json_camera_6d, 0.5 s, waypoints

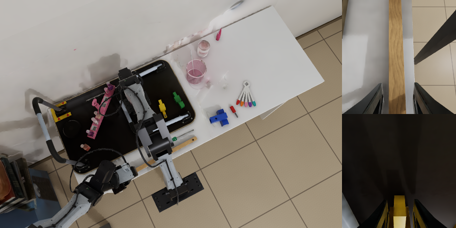R -137 -20 1266, 4 35 94, 91 -39 11, 30. L -176 252 1195, 53 -7 84, 47 86 -22, 36. Camera 1249, 0 -26 -97
{"right": {"position": [-0.137, -0.020, 1.266], "rotation": [-0.406, -0.851, 0.333, 0.913, -0.394, 0.106], "gripper": 0.030}, "left": {"position": [-0.176, 0.252, 1.195], "rotation": [0.705, -0.512, -0.491, 0.466, 0.856, -0.223], "gripper": 0.036}}

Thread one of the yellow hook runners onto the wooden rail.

{"right": {"position": [-0.137, -0.017, 1.268], "rotation": [-0.391, -0.855, 0.341, 0.919, -0.379, 0.103], "gripper": 0.030}, "left": {"position": [-0.178, 0.253, 1.197], "rotation": [0.700, -0.517, -0.493, 0.471, 0.853, -0.225], "gripper": 0.036}}
